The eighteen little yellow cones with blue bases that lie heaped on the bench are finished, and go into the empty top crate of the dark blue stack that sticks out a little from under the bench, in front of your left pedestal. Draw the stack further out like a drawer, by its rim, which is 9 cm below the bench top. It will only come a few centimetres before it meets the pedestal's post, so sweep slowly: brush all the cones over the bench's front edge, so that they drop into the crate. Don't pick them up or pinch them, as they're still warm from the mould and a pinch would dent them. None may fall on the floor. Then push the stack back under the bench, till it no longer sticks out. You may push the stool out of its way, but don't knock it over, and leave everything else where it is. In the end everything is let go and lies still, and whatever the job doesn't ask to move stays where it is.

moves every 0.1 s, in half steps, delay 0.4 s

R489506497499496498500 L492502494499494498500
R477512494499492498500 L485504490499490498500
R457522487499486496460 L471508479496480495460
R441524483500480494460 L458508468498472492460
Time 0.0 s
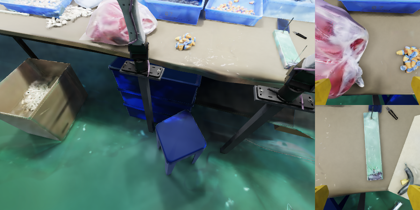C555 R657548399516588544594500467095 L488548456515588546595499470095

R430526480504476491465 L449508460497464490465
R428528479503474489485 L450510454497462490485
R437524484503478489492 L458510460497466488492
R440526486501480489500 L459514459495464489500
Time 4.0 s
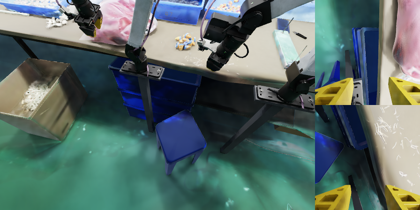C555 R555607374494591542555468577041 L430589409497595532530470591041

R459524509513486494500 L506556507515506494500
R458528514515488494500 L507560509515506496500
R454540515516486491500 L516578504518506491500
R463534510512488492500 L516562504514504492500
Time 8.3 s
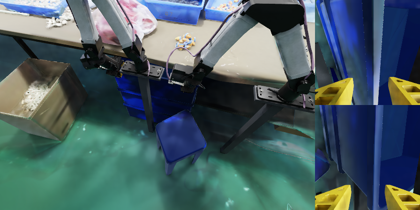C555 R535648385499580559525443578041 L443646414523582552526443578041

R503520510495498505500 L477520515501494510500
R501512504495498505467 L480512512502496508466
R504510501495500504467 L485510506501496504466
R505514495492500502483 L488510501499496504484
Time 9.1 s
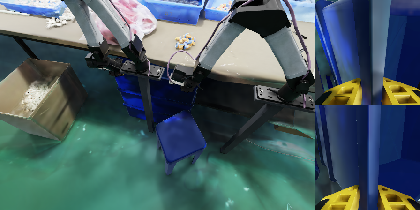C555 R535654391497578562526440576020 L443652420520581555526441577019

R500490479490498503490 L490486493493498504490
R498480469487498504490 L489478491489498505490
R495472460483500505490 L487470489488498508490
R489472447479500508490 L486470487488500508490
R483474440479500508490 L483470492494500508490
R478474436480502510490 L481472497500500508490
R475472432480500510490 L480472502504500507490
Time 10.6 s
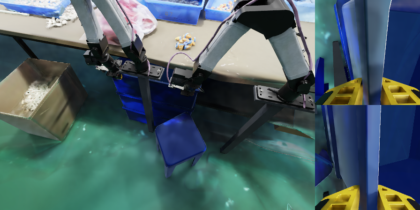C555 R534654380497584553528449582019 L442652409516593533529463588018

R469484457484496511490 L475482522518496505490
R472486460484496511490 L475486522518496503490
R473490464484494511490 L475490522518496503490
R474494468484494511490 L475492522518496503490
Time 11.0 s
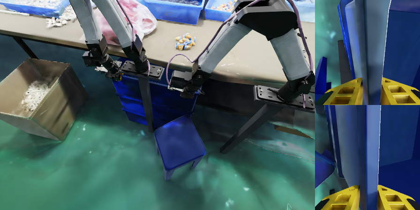C555 R533654377497586551529452583019 L442652407516594531530465589017

R475496472484494511490 L475496522516496506490
R479500477484494511490 L475500522516496506490
R478500475484494511490 L475500522516496506490
R478500475484494511490 L477500521516496504490
R478500475484494511490 L477498521516496504490
R478500475484494511490 L477498521516496506490
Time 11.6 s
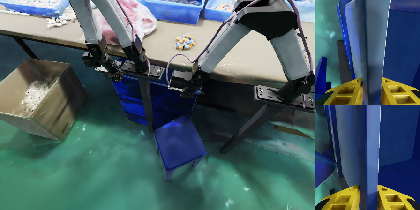C555 R533654377497586551529452583019 L442652407516594532530465589017

R478500475484494511490 L477500521514496506490
R478500475484494511490 L477500521514496506490
R479500477484496511490 L477500521514496506490
R479500477486496510490 L477498521514496506490
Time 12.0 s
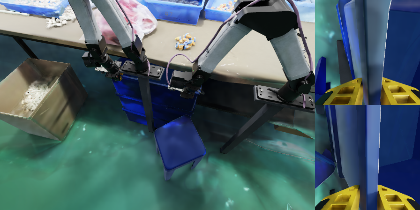C555 R533654377497586551529452583019 L442652407517593532530464588018

R479500477488496508490 L477498521514496506490
R481500478488496508490 L477500521514496506490
R481500478490496507490 L477498521514496506490
R481502478490496507490 L477498521514496506490
R481500478490496507490 L477500521514496506490
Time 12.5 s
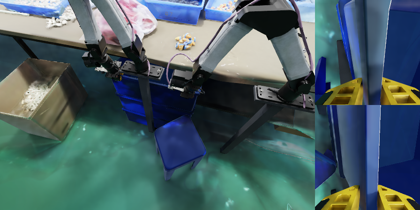C555 R533654377496587550529454584019 L442652407517593532530464588017

R481500478490496507490 L477500521514496506490
R481500478490496507490 L477498521514496506490
R481500478491496507490 L477498521514496506490
R481502478491496507490 L477500521514496506490
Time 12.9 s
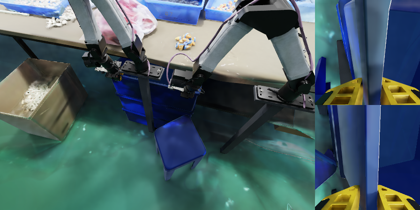C555 R533654377496587549529454584019 L442652407517593532530464588017

R481500478491496507490 L477500521514496506490
R485500483491496507527 L483500515514496506529
R490502488491496507527 L488500510514496506529
R491486490493498506519 L486490502512496505520
R499466502 L492478494509498502500
R500442500505500503500 L493462483506502500500
R501418498505500505500 L489450474507504502500
R506398500506498507500 L482450466507504502460
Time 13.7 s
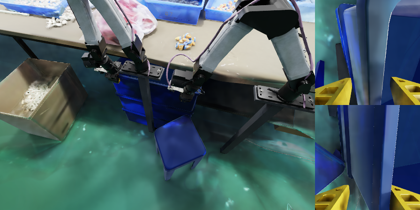C555 R532655374492590543529461587045 L440652407513592536529462588045

R515392508508500508500 L487458460506506498460
R532404524511504503500 L496468464505508496476
R548412538513506501500 L500482469509508495500
R555414547511504503500 L499494473511510495500
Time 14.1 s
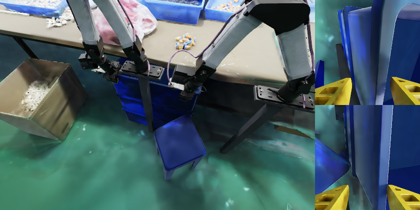C555 R529647370483592536529469591045 L437648403511592537527461588024

R559414554512506505500 L495504476513508496500
R557412563511506509500 L498522484519508493500
R554414566510504514500 L498534492525508493500
R553430564510504512500 L496534499527508494500
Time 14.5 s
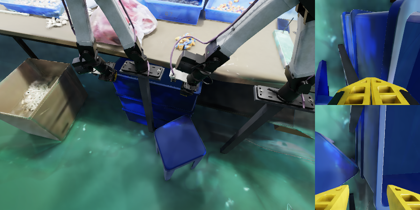C555 R529632367472591531528477593045 L435645397512591540526459587000

R552438575510502514540 L494540510534506495500
R549446586509502518540 L490546517538504495500
R543460579510504514530 L491540521536504496500
R542470588513502515510 L493532521534502497500
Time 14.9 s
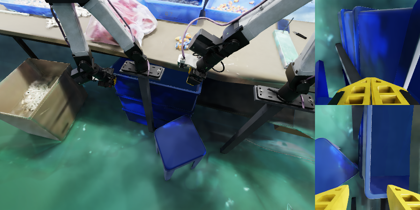C555 R534619372460588527529484594045 L435652393518587546525451583000

R539478593513500515505 L494522523533502499500
R541486594511500516500 L497518519531500498500
R541490603513502515500 L504510520527500494500
R535494602513500517500 L508502521525500493500
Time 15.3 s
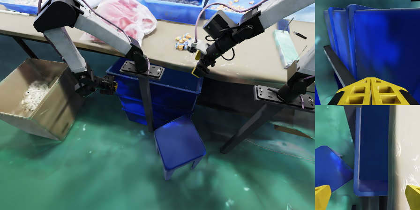C555 R539611381448582523528491595094 L434661395522579558523439575000

R536502604513500517500 L507498519523500493500
R541516607511500516500 L511492516519498495500
R542524605508500512500 L512488513515498494500
R540522605508500512500 L512484513513498494500
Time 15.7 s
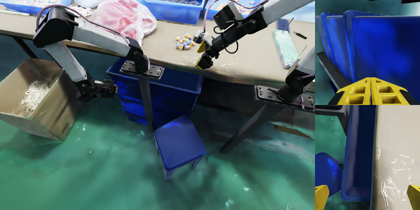C555 R543609393437574521526495596094 L432666396522573564524432569000

R528510584510502507500 L512484513512498492500
R523502589512502511500 L512484511510498493500
R528502598512502511500 L512484511510498493500
R534512613508502514500 L511486509509498495500
